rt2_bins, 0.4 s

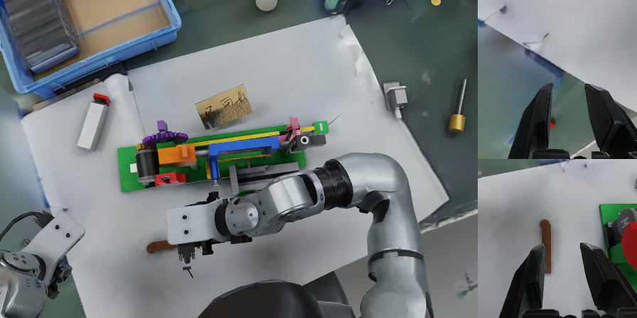R 197 89 108, 12 71 -69, 98 -18 -1, 31. L 201 305 69, 2 -2 -100, -81 -59 -1, 30. Camera 155 4 824, 17 -5 -98, -30 -95 0

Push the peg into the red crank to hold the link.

0 122 137 114 132 128 129 155 126 137 128 131 129 144 162
